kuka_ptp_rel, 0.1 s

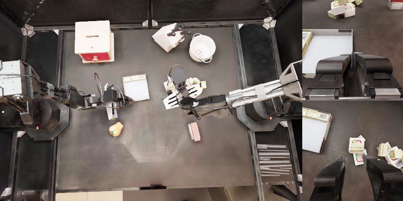R joints 7 6 30 -48 52 103, 82 -84 94, 55 26 -79, 40 -92 -2, 27. L joints 10 14 66 4 -53 1, 54 95 28, 10 -90 -43, -99 -11 1, 1. Camera -146 15 917, 22 -1 -98, -4 -100 0

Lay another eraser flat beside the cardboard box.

R: PTP_REL {A1 -0.90, A2 0.53, A3 -0.38, A4 -0.17, A5 -0.10, A6 0.31}
R: GRIP(44.0)
L: GRIP(0.0)
